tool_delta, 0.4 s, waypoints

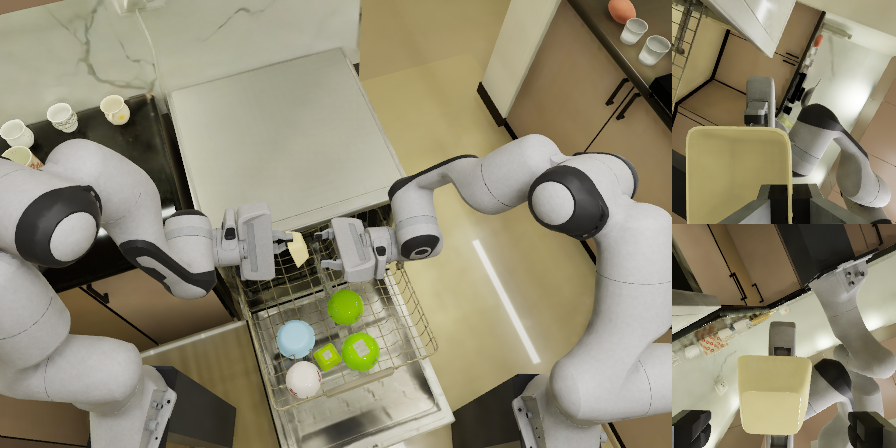R -43 1087 479, -98 -13 -13, 18 -43 -89, 78. L -119 1048 485, 98 11 15, 3 -89 46, 2. Camera 1207, -1 89 45, 100 1 0

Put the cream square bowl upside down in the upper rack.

R494502499502498499499 L494503502496498503498
